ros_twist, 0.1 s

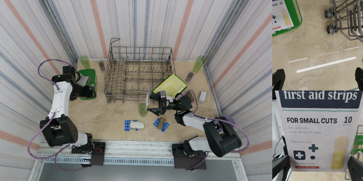R 198 -49 252, 0 99 11, 100 0 -2, 74. L 279 316 192, 26 -23 -94, -13 -97 20, 90. Camera -165 10 952, 54 1 -84, 2 -100 0

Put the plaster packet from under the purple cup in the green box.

right_twist: {linear: {x: 0.000, y: 0.000, z: 0.000}, angular: {x: 0.00, y: 0.00, z: 0.00}}
right_gripper: {position: 0.069}
left_twist: {linear: {x: -0.068, y: -0.068, z: 0.047}, angular: {x: -0.19, y: -0.26, z: -0.26}}
left_gripper: {position: 0.091}
